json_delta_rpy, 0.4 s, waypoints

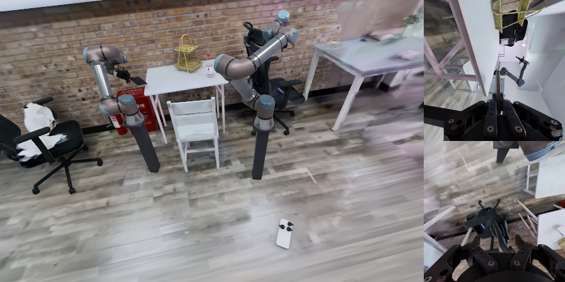R 377 -601 1092, 50 -1 -87, 0 100 -1, 88. L 422 693 841, -33 -93 -17, -4 -16 99, 12. Camera -1279 -377 1671, 72 15 -68, 14 -99 -7

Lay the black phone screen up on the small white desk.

{"left": {"position": {"x": 24.3, "y": -66.0, "z": -49.1}, "rotation": {"roll": -9.8, "pitch": 2.5, "yaw": 2.1}, "grip": 0.00}}
